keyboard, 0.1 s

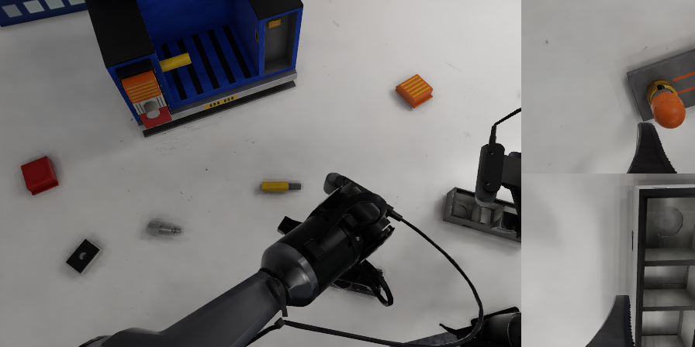R 374 610 190, 0 100 0, 30 0 95, 71. L 89 605 102, 1 100 0, 84 -1 -55, 37. Camera 683, 0 93 37, 100 0 0

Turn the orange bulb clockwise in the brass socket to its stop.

L> f3 q3 x1
